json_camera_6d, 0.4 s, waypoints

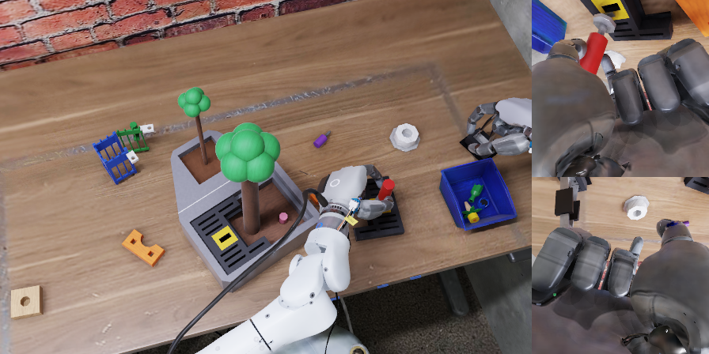R 394 -72 1096, -43 37 83, -12 88 -45, 24, tips -56 -148 229, -53 -180 230, -26 -148 133, -5 -150 127, 11 -158 120. L 236 32 1142, 59 25 77, -33 -79 52, 21, tips -71 153 215, -70 183 216, -34 149 119, -15 153 120, 4 157 115. Camera 1112, 0 -46 -89
{"right": {"position": [0.394, -0.072, 1.096], "rotation": [0.897, 0.289, 0.334, -0.116, 0.884, -0.454], "gripper": 0.024, "thumb": [-0.056, -0.148, 0.229], "index": [-0.053, -0.180, 0.230], "middle": [-0.026, -0.148, 0.133], "ring": [-0.005, -0.150, 0.127], "little": [0.011, -0.158, 0.120]}, "left": {"position": [0.236, 0.032, 1.142], "rotation": [-0.736, 0.560, 0.381, -0.333, -0.789, 0.516], "gripper": 0.021, "thumb": [-0.071, 0.153, 0.215], "index": [-0.070, 0.183, 0.216], "middle": [-0.034, 0.149, 0.119], "ring": [-0.015, 0.153, 0.120], "little": [0.004, 0.157, 0.115]}}

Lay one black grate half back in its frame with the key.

{"right": {"position": [0.394, -0.072, 1.096], "rotation": [0.898, 0.287, 0.335, -0.113, 0.884, -0.454], "gripper": 0.026, "thumb": [-0.056, -0.149, 0.229], "index": [-0.053, -0.179, 0.229], "middle": [-0.026, -0.148, 0.133], "ring": [-0.005, -0.150, 0.127], "little": [0.011, -0.158, 0.120]}, "left": {"position": [0.236, 0.038, 1.155], "rotation": [-0.738, 0.558, 0.380, -0.331, -0.789, 0.517], "gripper": 0.000, "thumb": [-0.071, 0.153, 0.215], "index": [-0.070, 0.182, 0.216], "middle": [-0.034, 0.149, 0.119], "ring": [-0.015, 0.153, 0.120], "little": [0.004, 0.157, 0.115]}}
